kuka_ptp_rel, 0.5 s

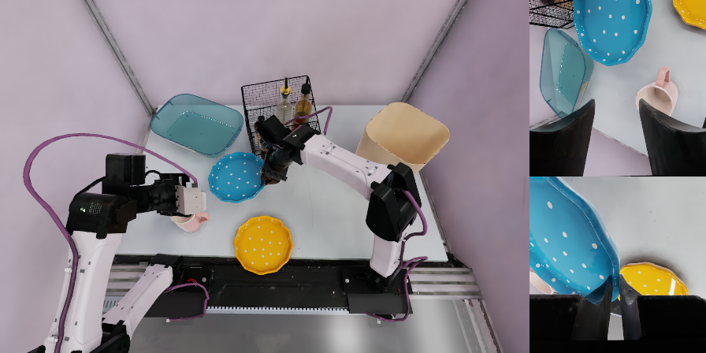R joints 44 109 95 -53 -4 59, 280 33 147, 24 34 -91, -19 -90 -39, 7. L joints -6 47 66 -73 28 81, 185 237 261, 49 -52 -70, -83 -3 -56, 51. Camera -124 8 849, 51 3 -86, 1 -100 -3

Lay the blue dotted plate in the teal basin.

R: PTP_REL {A1 -0.01, A2 0.19, A3 0.19, A4 -0.18, A5 -0.23, A6 0.00}
R: GRIP(0.0)
L: PTP_REL {A1 -14.23, A2 3.42, A3 -0.60, A4 1.03, A5 -6.87, A6 0.24}
